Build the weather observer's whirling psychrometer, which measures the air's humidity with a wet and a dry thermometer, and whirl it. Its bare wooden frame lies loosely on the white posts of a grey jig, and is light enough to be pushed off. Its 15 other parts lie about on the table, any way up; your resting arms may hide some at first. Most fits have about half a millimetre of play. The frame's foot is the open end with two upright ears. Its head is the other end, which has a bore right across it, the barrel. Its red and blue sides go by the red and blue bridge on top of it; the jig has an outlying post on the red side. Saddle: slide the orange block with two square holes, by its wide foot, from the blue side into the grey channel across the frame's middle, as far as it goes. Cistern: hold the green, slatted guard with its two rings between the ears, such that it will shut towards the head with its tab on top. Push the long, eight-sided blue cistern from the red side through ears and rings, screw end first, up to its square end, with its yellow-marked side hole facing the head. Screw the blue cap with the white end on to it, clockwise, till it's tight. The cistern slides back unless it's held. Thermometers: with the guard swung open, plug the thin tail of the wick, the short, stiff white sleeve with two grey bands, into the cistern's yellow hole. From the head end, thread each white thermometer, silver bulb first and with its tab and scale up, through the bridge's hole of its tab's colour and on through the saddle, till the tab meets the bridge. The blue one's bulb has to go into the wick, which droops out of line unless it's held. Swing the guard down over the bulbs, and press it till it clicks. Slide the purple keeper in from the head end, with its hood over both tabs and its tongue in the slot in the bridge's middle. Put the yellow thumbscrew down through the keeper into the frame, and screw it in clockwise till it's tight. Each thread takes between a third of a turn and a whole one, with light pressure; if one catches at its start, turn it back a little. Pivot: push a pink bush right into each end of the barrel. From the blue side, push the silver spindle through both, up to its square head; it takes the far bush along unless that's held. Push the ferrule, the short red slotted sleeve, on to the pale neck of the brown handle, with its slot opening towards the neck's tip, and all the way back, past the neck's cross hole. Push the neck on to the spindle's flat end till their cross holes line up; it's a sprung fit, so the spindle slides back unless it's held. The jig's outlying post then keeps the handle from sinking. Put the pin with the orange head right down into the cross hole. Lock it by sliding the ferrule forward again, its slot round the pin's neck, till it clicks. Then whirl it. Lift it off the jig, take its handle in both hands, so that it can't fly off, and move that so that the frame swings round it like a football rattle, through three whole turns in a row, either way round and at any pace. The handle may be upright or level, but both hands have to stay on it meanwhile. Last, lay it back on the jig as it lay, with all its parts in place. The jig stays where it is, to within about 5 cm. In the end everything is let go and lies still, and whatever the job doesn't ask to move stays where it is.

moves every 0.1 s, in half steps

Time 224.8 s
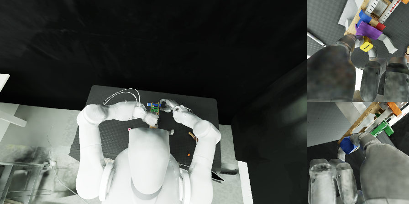C565 R520786371430571510484497401021e576698295 L506777330518597517593488466016e428680307

L503502503503554499490e566490513
L504502502502552501490e578486511
L503500503501530503490
L501502503502506501490
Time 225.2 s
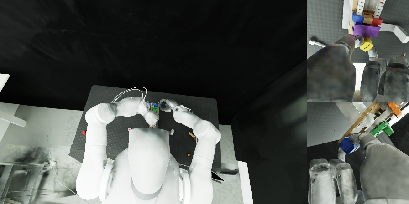C565 R521786371430571510484498401021e576698295 L506777331523597512580489441016e438679309

hold
hold
hold
hold
L499500502500500500514
